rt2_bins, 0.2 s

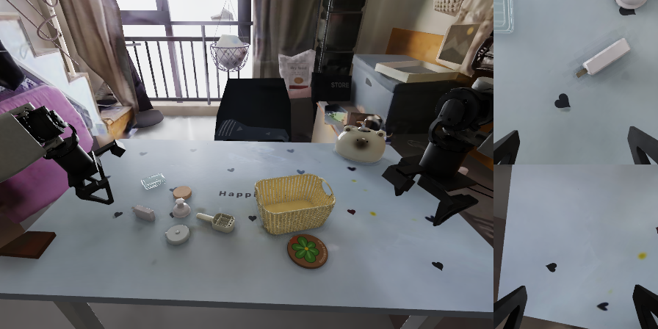R 527 -294 162, 0 0 -100, 96 28 0, 89. L 646 430 102, 17 -25 -95, -83 -56 0, 89. Base. Head 0 33. Camera 152 62 509, 84 0 -55, 0 -100 0

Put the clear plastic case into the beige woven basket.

0 128 128 128 128 128 128 3 128 128 128 128 128 128 3 135 126 128 128 128
